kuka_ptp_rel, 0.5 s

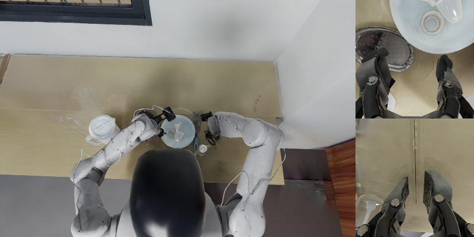R joints 25 -68 -72 -87 55 12 30, 405 -264 20, 0 0 -100, 20 -98 0, 20. L joints 35 -68 -34 -97 44 -6 -84, 443 35 151, 26 -24 -94, -87 -48 -12, 63. Camera 79 -35 1273, 34 -2 -94, -8 -100 0

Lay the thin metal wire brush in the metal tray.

R: PTP_REL {A1 -1.24, A2 0.73, A3 1.23, A4 0.80, A5 -1.25, A6 0.58, A7 0.42}
R: GRIP(18.9)
L: PTP_REL {A1 4.49, A2 22.21, A3 -14.89, A4 -13.19, A5 -14.81, A6 10.34, A7 8.62}
L: GRIP(79.0)
